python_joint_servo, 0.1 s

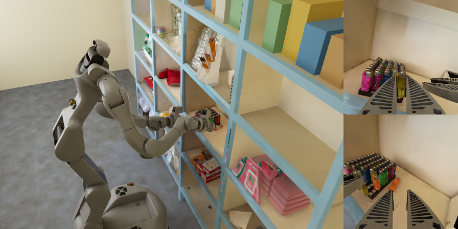R joints -36 -39 -29 -106 25 -41 10, 666 -86 77, 70 44 -56, 62 -76 18, 36. L joints 58 0 38 -90 -15 -9 41, 609 13 91, 98 6 -19, 12 -95 28, 22. Base. Camera -183 -1477 1269, 30 77 -56, 93 -37 0
right.servo_j([-0.622, -0.677, -0.508, -1.853, 0.442, -0.708, 0.169])
right.gripper.move(0.036)
left.servo_j([1.006, 0.004, 0.657, -1.572, -0.270, -0.154, 0.710])
left.gripper.move(0.022)
base.move(0.000, 0.000, 0.000)

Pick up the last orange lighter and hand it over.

right.servo_j([-0.587, -0.659, -0.508, -1.812, 0.457, -0.731, 0.199])
right.gripper.move(0.038)
left.servo_j([0.987, -0.008, 0.667, -1.503, -0.237, -0.201, 0.719])
left.gripper.move(0.011)
